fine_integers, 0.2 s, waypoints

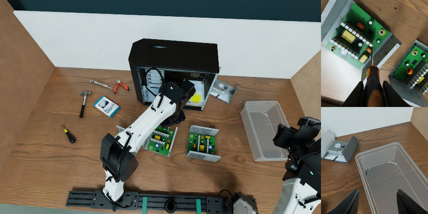R 274 -408 286, 85 -23 -47, -28 -96 -5, 39. L 308 28 204, 7 3 -100, 39 -92 0, 19. Camera 6 48 870, 50 3 -87, 6 -100 0
27381,-40844,28605,25734,-4149,15597,3856,30757,2806,20376,-30647,-6282,-1143,1937

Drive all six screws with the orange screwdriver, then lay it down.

27384,-40836,28606,25752,-4120,15596,3932,32951,1127,20363,-28449,-14093,-1007,0
